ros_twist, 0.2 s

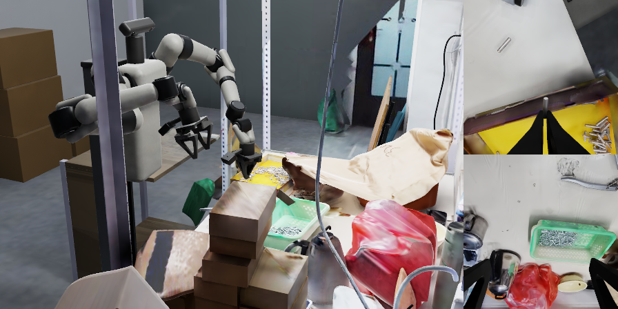R 305 -197 286, 31 -1 -95, 1 100 -1, 90. L 334 162 69, -1 0 -100, -87 49 0, 3. Camera 913 -1593 828, -32 88 -34, 94 34 0

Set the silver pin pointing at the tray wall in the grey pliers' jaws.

right_twist: {linear: {x: 0.000, y: 0.000, z: 0.000}, angular: {x: 0.00, y: 0.00, z: 0.00}}
right_gripper: {position: 0.089}
left_twist: {linear: {x: 0.002, y: -0.142, z: -0.012}, angular: {x: -0.01, y: -0.01, z: -0.64}}
left_gripper: {position: 0.001}
